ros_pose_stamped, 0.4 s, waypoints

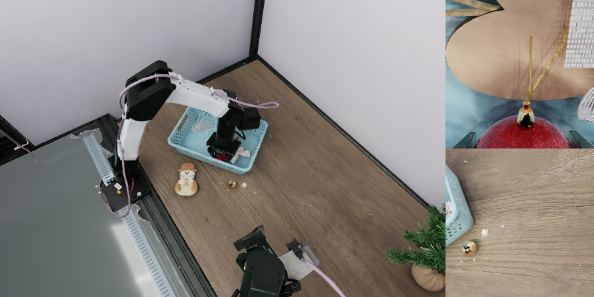R 189 -173 241, 69 40 -60, 10 -88 -46, 94. L 291 170 22, -21 -11 -97, 51 -86 -1, 43. Camera 29 -214 832, 31 44 -84, 82 -57 0
right_pose: {position: {x: 0.1887, y: -0.1731, z: 0.2415}, orientation: {x: -0.895, y: 0.044, z: -0.374, w: 0.240}}
right_gripper: {position: 0.0940}
left_pose: {position: {x: 0.2914, y: 0.1701, z: 0.0222}, orientation: {x: 0.958, y: 0.261, z: -0.116, w: 0.027}}
left_gripper: {position: 0.0426}

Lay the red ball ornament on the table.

right_pose: {position: {x: 0.1887, y: -0.1731, z: 0.2415}, orientation: {x: -0.894, y: 0.044, z: -0.375, w: 0.240}}
left_pose: {position: {x: 0.3168, y: 0.1679, z: 0.1132}, orientation: {x: 0.976, y: 0.197, z: -0.082, w: 0.040}}
left_gripper: {position: 0.0362}
